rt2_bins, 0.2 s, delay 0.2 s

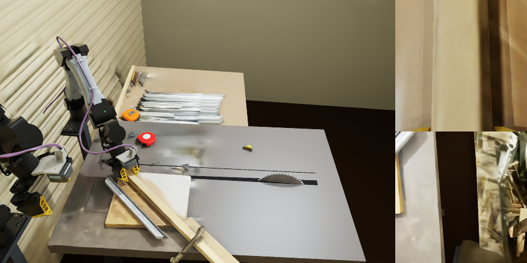R 274 -349 306, 48 0 -87, 0 -100 0, 93. L 328 -25 30, 45 -38 -81, -65 -76 -1, 27. Camera 676 -855 958, -10 76 -64, 99 13 0

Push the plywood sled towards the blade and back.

0 128 128 128 128 128 128 0 118 128 129 129 129 128 255
